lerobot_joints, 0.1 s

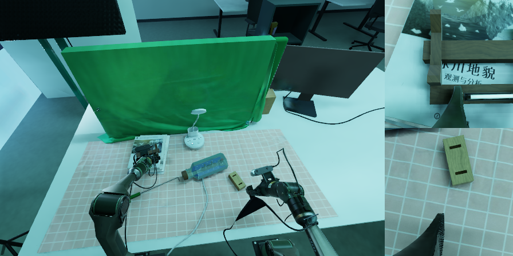R joints -3 59 -42 8 53 -18, 230 -282 160, 41 8 -91, 19 -98 0, 99. L joints -13 108 -68 45 20 -59, 480 264 72, 62 12 -77, 20 -98 1, 64. Camera -42 31 916, 66 -4 -75, -8 -100 -2
{"right_j1.pos": -2.7, "right_j2.pos": 58.6, "right_j3.pos": -41.7, "right_j4.pos": 8.1, "right_j5.pos": 53.3, "right_j6.pos": -17.9, "right_grip.pos": 99, "left_j1.pos": -13.4, "left_j2.pos": 108.4, "left_j3.pos": -68.2, "left_j4.pos": 44.6, "left_j5.pos": 20.5, "left_j6.pos": -58.8, "left_grip.pos": 64}

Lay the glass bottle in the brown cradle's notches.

{"right_j1.pos": -2.7, "right_j2.pos": 58.6, "right_j3.pos": -41.7, "right_j4.pos": 8.1, "right_j5.pos": 53.3, "right_j6.pos": -17.9, "right_grip.pos": 100, "left_j1.pos": -13.8, "left_j2.pos": 106.6, "left_j3.pos": -67.6, "left_j4.pos": 42.8, "left_j5.pos": 21.6, "left_j6.pos": -57.1, "left_grip.pos": 64}
